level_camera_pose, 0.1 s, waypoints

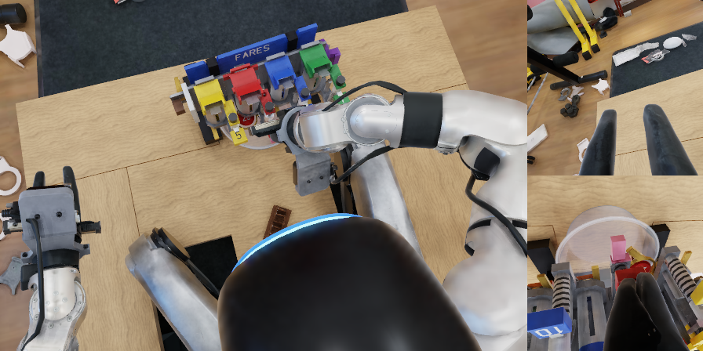R 19 607 213, -33 90 29, -91 -22 -34, 0. L -276 517 114, -28 26 92, 90 40 16, 21. Camera 942, 0 97 22, 100 0 0
R505652303467590529409478466000 L431629278472526592590540516021

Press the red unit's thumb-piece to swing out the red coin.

R506654302469591528408480466000 L431629278473527593591540515021
